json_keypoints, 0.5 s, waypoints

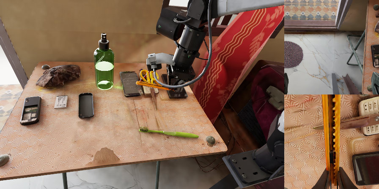R 257 -199 88, -3 8 -100, 97 -26 -5, 11. L 272 446 309, 46 0 -89, 2 -100 1, 98. Camera -84 33 402, 68 -27 -68, -24 -96 14
{"right": {"points": [260.4, -208.7, 207.3, 242.2, -195.2, 88.5, 271.6, -203.1, 87.0]}, "left": {"points": [216.4, 446.3, 414.9, 273.1, 386.8, 309.4, 271.0, 504.9, 307.8]}}

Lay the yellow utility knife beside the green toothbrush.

{"right": {"points": [113.3, -159.3, 188.4, 104.3, -154.0, 68.4, 123.6, -159.3, 68.4]}}
